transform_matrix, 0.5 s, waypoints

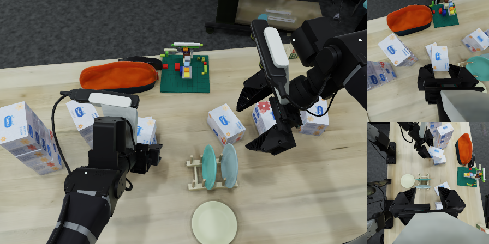R 299 -71 227, -1 65 -76, 100 1 -1, 84. L 337 171 107, 62 -19 -76, -28 -96 1, 55. Camera 19 90 768, 49 -5 -87, -11 -99 0
right matrix: 0.003 1.000 -0.012 0.299 0.756 0.006 0.655 -0.071 0.655 -0.011 -0.756 0.227; gripper: 0.084
left matrix: 0.731 -0.277 0.624 0.337 -0.204 -0.961 -0.187 0.171 0.652 0.009 -0.759 0.107; gripper: 0.055

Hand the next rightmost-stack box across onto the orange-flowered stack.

right matrix: 0.002 1.000 -0.012 0.299 0.755 0.006 0.655 -0.072 0.655 -0.010 -0.755 0.227
left matrix: 0.398 -0.846 0.356 0.314 -0.601 -0.533 -0.595 0.090 0.693 0.022 -0.721 0.224; gripper: 0.042
